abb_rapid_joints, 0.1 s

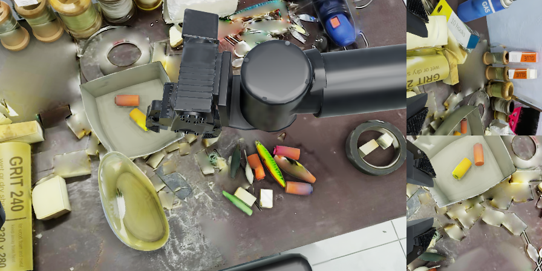R joints -78 -37 91 -116 -159 -12 -78, 400 -24 93, 13 10 -99, -36 -92 -14, 48. L joints 19 9 28 -154 -13 72 -55, 374 331 144, 79 -22 -57, -26 -96 0, 82. Camera 167 -3 767, 30 -8 -95, -26 -97 0
T_ROB_R: MoveAbsJ [-78.1,-36.8,90.6,-115.9,-158.9,-12.0,-78.3], vmax, fine, tool0;
T_ROB_R: g_MoveTo 48.3;
T_ROB_L: MoveAbsJ [18.7,9.2,28.4,-154.3,-12.9,72.3,-55.1], vmax, fine, tool0;
T_ROB_L: g_MoveTo 82.4;

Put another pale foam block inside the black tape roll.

T_ROB_R: MoveAbsJ [-77.2,-41.2,91.0,-122.9,-158.8,-15.4,-79.9], vmax, fine, tool0;
T_ROB_R: g_MoveTo 42.3;
